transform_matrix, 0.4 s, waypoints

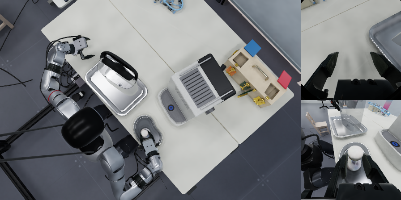R 167 -142 69, 34 86 -39, 93 -36 3, 32. L 256 374 55, 72 -25 -65, -43 -89 -13, 82. Camera 163 -183 1356, 10 11 -99, 74 -67 0
right matrix: 0.117 0.933 0.339 0.167 0.370 -0.358 0.857 -0.142 0.922 0.025 -0.387 0.069; gripper: 0.032
left matrix: 0.546 -0.430 0.719 0.256 -0.373 -0.893 -0.251 0.374 0.751 -0.131 -0.648 0.055; gripper: 0.082

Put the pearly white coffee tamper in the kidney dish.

right matrix: 0.152 0.929 0.337 0.163 0.357 -0.369 0.858 -0.143 0.921 -0.010 -0.388 0.065; gripper: 0.000
